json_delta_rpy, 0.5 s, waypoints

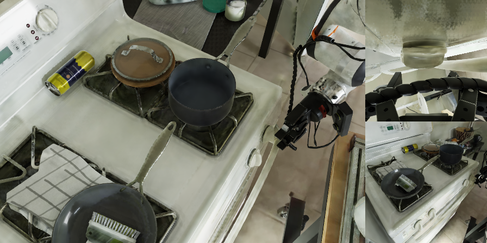R 305 -98 -58, 45 85 -29, -26 -19 -95, 68. Camera 380 452 785, 20 -51 -84, -93 -36 0

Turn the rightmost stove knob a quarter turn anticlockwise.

{"arm": {"position": {"x": 19.5, "y": -9.0, "z": -1.5}, "rotation": {"roll": 1.4, "pitch": -1.8, "yaw": -2.2}, "grip": 0.75}}
